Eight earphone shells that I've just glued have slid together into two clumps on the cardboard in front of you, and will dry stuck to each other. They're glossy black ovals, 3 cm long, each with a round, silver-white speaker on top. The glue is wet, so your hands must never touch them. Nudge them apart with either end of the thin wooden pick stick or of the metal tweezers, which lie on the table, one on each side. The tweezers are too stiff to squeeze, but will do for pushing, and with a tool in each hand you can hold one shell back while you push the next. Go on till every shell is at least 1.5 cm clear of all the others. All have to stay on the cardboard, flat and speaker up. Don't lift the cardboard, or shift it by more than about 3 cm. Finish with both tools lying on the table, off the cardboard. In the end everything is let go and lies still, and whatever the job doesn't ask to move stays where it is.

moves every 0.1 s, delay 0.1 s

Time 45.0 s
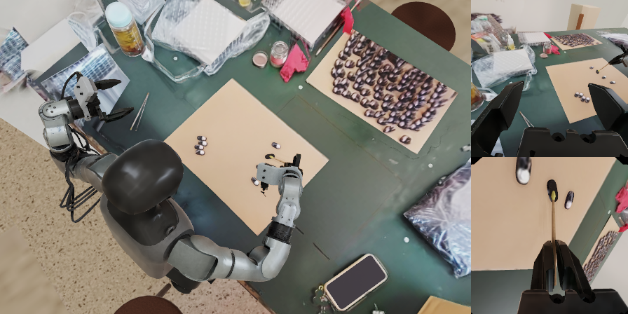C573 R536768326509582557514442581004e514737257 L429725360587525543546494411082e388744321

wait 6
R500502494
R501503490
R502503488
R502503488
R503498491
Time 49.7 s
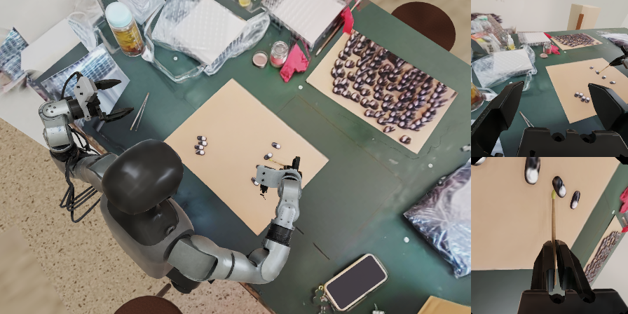C573 R536769324509583556514444581004e514737256 L429725360587525543546494411082e388744321

R471472514503490498497
R465479516502490497497
R461486516502490497497
R472492511501493497497
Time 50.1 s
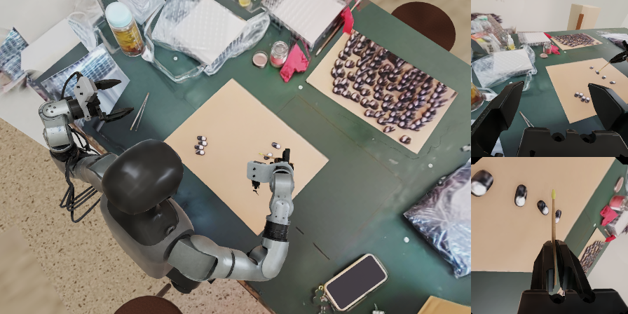C573 R527761329504581559503441581004e514737258 L429725360587525543546494411082e388744321

R472495511501493497497
R468497513501493497497
R460498516501491497497
R472499511501493497497e501498509
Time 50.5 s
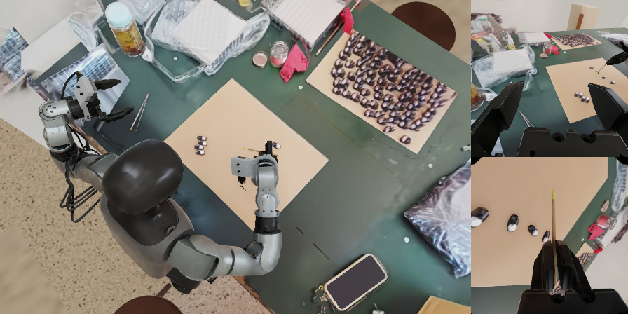C573 R516759333501580560494440580004e513739262 L429725360587525543546494411082e388744321

R472501510501493497497e501497510
R469504511501493498497
R464504513501492498497
R472503511501493497497
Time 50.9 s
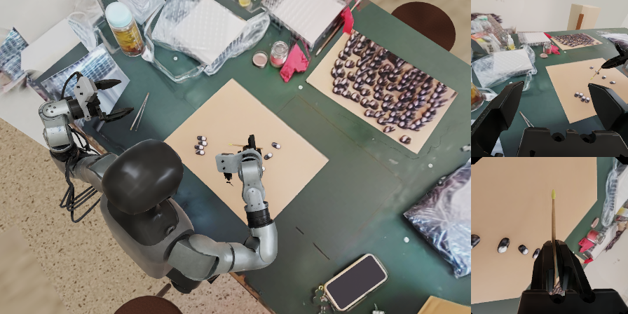C573 R507759337498579561487439578004e513739265 L429725360587525543546494411082e388744321

R483502507500495498497
R487505506500496498497
R488506505501496498497
R487506506501495498497e501498504
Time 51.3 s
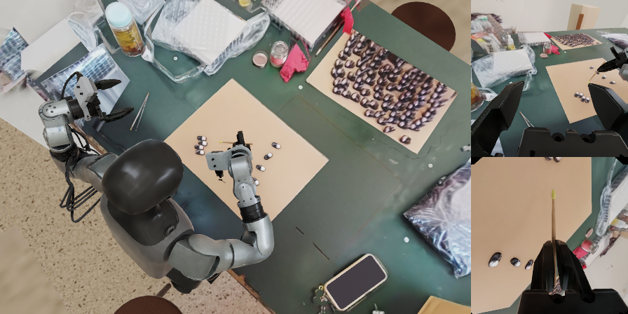C573 R499760340496579561480439577004e511740270 L429725360587525543546494411082e388744321

R489505505501496498497e502496504
R491505504500496499497
R490506503500497500497
R490504504501496500497
